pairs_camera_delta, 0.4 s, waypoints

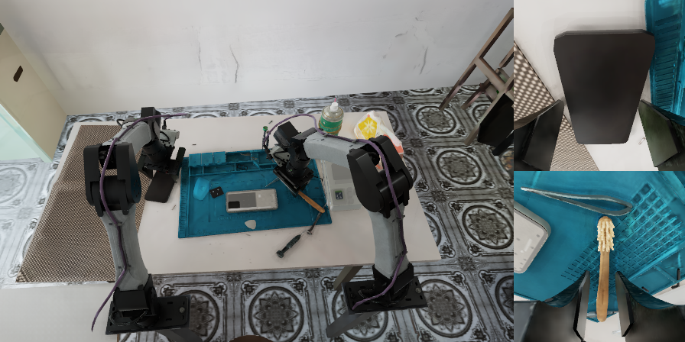R 131 62 1028, -10 46 88, 72 -58 39, 30. L -314 18 1066, 4 42 91, 98 16 -12, 87. Camera 906, -1 -56 -83

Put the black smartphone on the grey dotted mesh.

R: position x=+2 y=+1 z=+1 rotation rx=-0.2 ry=+0.3 rz=+0.4 grip=-30 | L: position x=+1 y=+3 z=+0 rotation rx=-0.6 ry=+0.1 rz=-0.1 grip=-40
